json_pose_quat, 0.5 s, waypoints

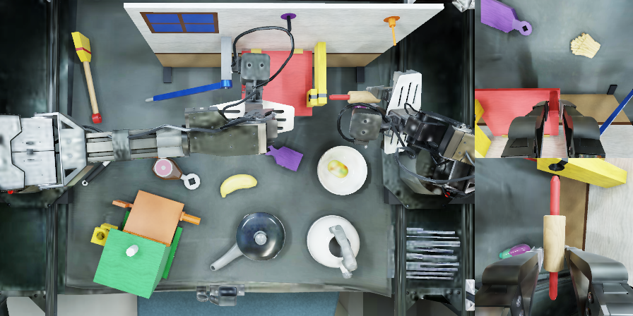R 143 -287 167, 48 26 -84, 86 4 50, 24. L 110 -35 161, 33 1 -94, -1 100 0, 14. Camera 1 2 868, 2 -2 -100, 1 -100 2
{"right": {"position": [0.143, -0.287, 0.167], "rotation": [0.095, 0.639, 0.715, 0.268], "gripper": 0.024}, "left": {"position": [0.110, -0.035, 0.161], "rotation": [0.168, -0.004, 0.986, 0.003], "gripper": 0.014}}

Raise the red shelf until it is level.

{"right": {"position": [0.143, -0.282, 0.168], "rotation": [0.091, 0.642, 0.708, 0.280], "gripper": 0.000}, "left": {"position": [0.112, -0.035, 0.166], "rotation": [0.160, -0.005, 0.987, 0.003], "gripper": 0.000}}
